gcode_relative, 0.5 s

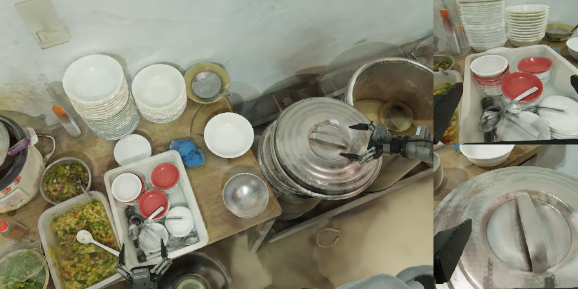R 448 -365 152, 64 56 -53, 67 -74 2, 100. L 421 318 175, 93 -28 -25, -29 -96 2, 100. Camera 162 212 1280, 36 -17 -92, -42 -91 0

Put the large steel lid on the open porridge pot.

T1 G91 G1 X8.1 Y-12.6 Z-1.5 A-2.5 B4.0 C7.3 S100.4
